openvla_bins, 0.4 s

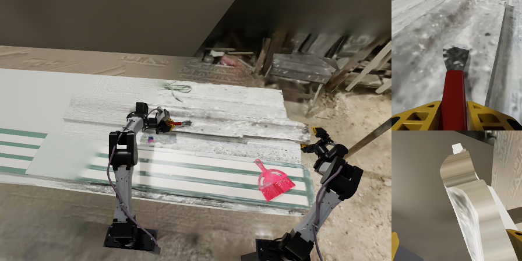R 602 20 1098, -29 -75 59, -20 65 73, 90. L -129 -34 1120, 90 4 44, 24 79 -56, 20. Camera 951, 1 -56 -83

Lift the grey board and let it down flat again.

128 128 128 128 128 128 244 128 133 142 129 128 128 1
